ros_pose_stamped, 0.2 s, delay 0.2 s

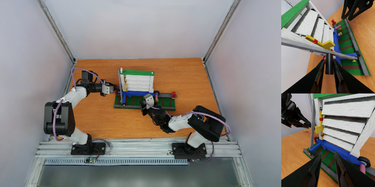R 271 -21 137, 83 52 -20, 53 -85 1, 31. L 347 154 166, 32 -84 -44, -78 3 -62, 21. Camera -173 -9 944, 52 0 -85, 0 -100 0
right_pose: {position: {x: 0.2707, y: -0.0213, z: 0.1371}, orientation: {x: -0.743, y: -0.216, z: -0.610, w: 0.173}}
right_gripper: {position: 0.0306}
left_pose: {position: {x: 0.3473, y: 0.1541, z: 0.1663}, orientation: {x: 0.468, y: -0.708, z: 0.516, w: 0.117}}
left_gripper: {position: 0.0208}

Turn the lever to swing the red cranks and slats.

right_pose: {position: {x: 0.2708, y: -0.0213, z: 0.1371}, orientation: {x: -0.743, y: -0.216, z: -0.610, w: 0.172}}
right_gripper: {position: 0.0307}
left_pose: {position: {x: 0.3615, y: 0.1540, z: 0.1790}, orientation: {x: 0.494, y: -0.702, z: 0.487, w: 0.161}}
left_gripper: {position: 0.0196}
